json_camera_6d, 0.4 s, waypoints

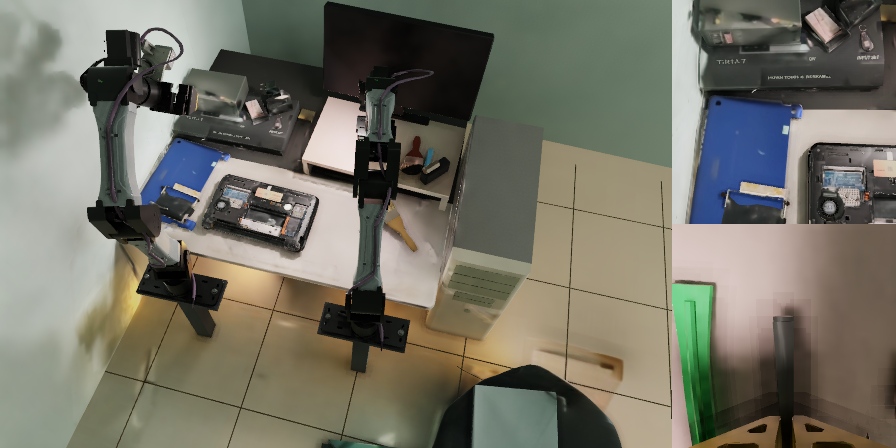R 103 -211 1509, 1 39 92, 99 9 -5, 4. L -364 -274 1217, 16 -12 98, 97 19 -13, 94. Camera 1284, 0 -51 -86
{"right": {"position": [0.103, -0.211, 1.509], "rotation": [0.103, -0.914, 0.392, 0.995, 0.090, -0.050], "gripper": 0.004}, "left": {"position": [-0.364, -0.274, 1.217], "rotation": [0.169, -0.974, -0.151, 0.973, 0.189, -0.134], "gripper": 0.094}}

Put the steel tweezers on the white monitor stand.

{"right": {"position": [0.103, -0.208, 1.513], "rotation": [0.105, -0.910, 0.401, 0.994, 0.091, -0.054], "gripper": 0.017}, "left": {"position": [-0.363, -0.274, 1.217], "rotation": [0.168, -0.975, -0.149, 0.973, 0.188, -0.134], "gripper": 0.094}}
